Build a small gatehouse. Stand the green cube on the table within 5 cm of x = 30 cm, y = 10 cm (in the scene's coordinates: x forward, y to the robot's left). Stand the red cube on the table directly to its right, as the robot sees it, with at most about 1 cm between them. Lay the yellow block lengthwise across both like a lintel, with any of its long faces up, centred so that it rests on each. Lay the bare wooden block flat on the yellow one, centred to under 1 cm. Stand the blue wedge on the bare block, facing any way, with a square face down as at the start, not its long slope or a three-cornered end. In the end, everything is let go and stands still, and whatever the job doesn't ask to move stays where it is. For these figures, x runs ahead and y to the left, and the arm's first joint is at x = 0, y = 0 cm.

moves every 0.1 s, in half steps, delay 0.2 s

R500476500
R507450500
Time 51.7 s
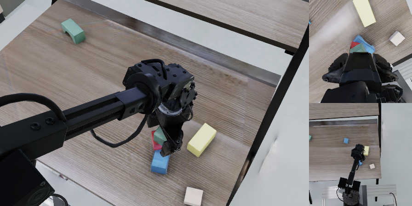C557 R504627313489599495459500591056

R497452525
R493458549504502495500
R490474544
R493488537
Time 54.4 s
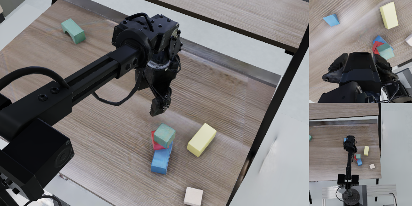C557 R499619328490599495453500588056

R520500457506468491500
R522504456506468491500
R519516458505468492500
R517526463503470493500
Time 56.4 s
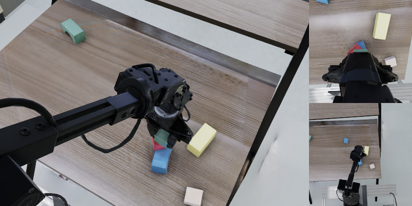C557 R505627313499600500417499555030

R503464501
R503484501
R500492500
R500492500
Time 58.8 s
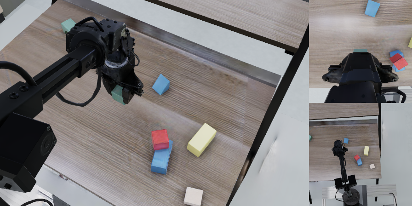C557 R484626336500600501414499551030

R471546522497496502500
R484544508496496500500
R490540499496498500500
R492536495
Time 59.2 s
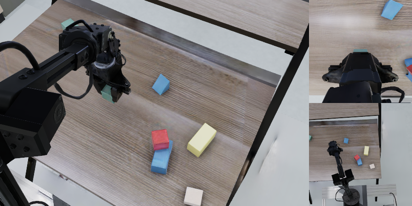C557 R478634341500600501413499549030

R492532495
R493528493496500500500
R494520494
R496518498
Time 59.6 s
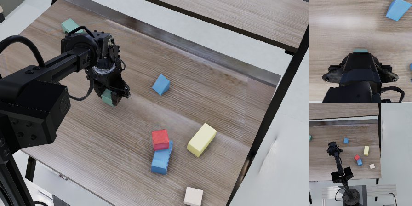C557 R477638342500600501412500548030

R496520498
R496524498
R495522496
R495516496
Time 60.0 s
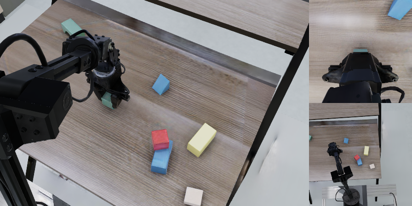C557 R477641342500600501412500548030

R498514497
R497510499498500501514
R498508497498500501514
R496508498498500501509
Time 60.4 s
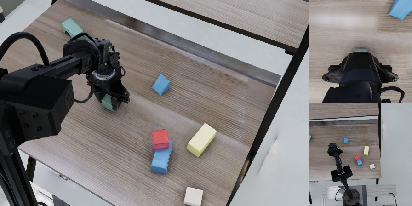C557 R477643342500600500412500548032

R497508499
R498506497
R496506498
R497504499
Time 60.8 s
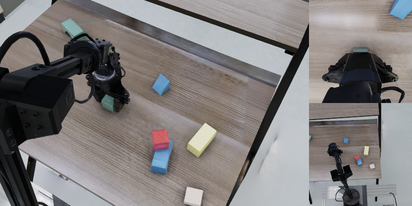C557 R477643342500600500412500548043

hold
hold
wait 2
R504470502502506499513
R507442503502514499513
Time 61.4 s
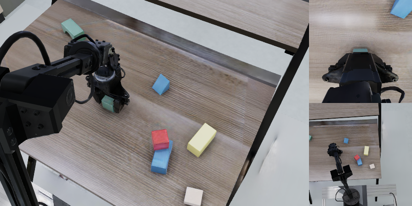C557 R477644341500600499412500548043

R517430497503526501507
R528426492506536499500
R542438481504540500500
R551448473504540500500
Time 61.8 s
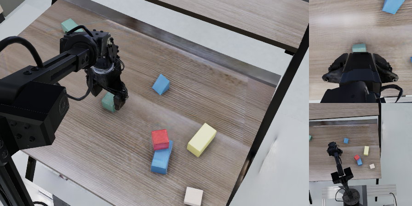C557 R477636340499600498418500558055

R558462464502542499500
R556474461500540500500
R537486472498526501500
R532492476498522501500
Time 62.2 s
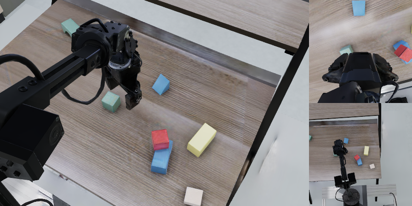C557 R487627336500600501437500578055

R532494476500522500500
R533492477500522500500
R528494480501520502500
R518494487500512500500
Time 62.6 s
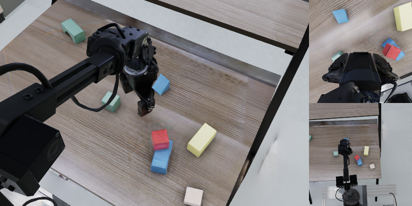C557 R493626332500600500449500586055

R514496489500510500500
R514500492500510500500
R515500491501512502500
R515500491501512502500
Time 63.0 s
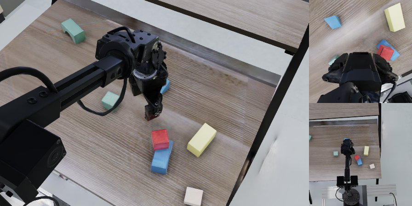C557 R497626330500600500456500590055

R515500491500512500500
R514502492502510499500
R507500493500506500500
R504498495
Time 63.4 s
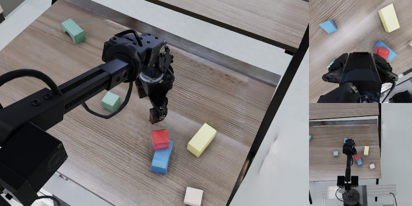C557 R499626328500600500461500592055

R503498498
R503498498
R503496498
hold
hold
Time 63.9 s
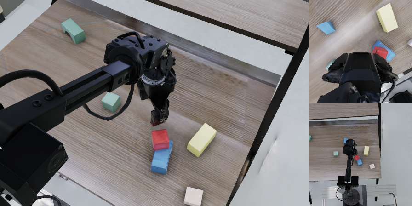C557 R500626327500600500462500593055

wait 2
R506496475500512500500
R513494452502522499500
R519500439502528499500
R520508436502530499500
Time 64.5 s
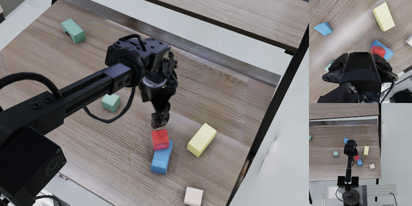C557 R501626324499600499468500595055

R512532462500518500500
R504548488
R499544498
R494538499
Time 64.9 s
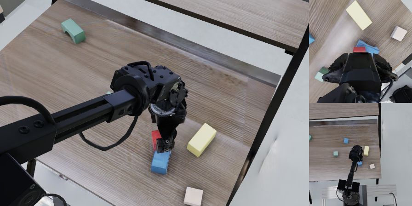C557 R504629315501600501483499599055

R496520500
R497512499
R498506501501498502468
R498504501501498502468
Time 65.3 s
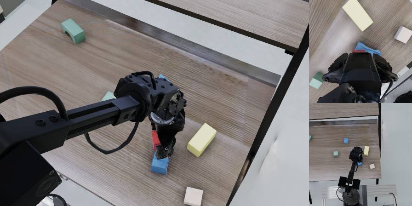C557 R504635315500600500483500599055

R498504501498500501481
R497504502498498501494
R498502501500498500494
R500502500500500500494
